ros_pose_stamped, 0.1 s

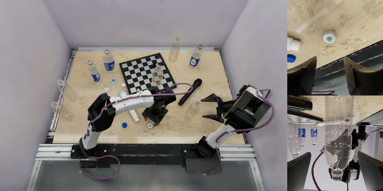R 209 -324 129, 8 74 -67, -100 7 -5, 88. L 153 -34 83, 1 -2 -100, -58 -81 1, 53. Camera -161 1 968, 47 1 -88, 0 -100 -1
right_pose: {position: {x: 0.2086, y: -0.3241, z: 0.1288}, orientation: {x: -0.629, y: 0.661, z: 0.263, w: 0.313}}
right_gripper: {position: 0.0881}
left_pose: {position: {x: 0.1526, y: -0.0337, z: 0.0825}, orientation: {x: 0.952, y: -0.307, z: 0.008, w: 0.010}}
left_gripper: {position: 0.0530}

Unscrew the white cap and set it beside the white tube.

right_pose: {position: {x: 0.1960, y: -0.3215, z: 0.1414}, orientation: {x: -0.621, y: 0.651, z: 0.305, w: 0.312}}
right_gripper: {position: 0.0886}
left_pose: {position: {x: 0.1447, y: -0.0249, z: 0.0927}, orientation: {x: 0.950, y: -0.311, z: -0.005, w: -0.005}}
left_gripper: {position: 0.0528}
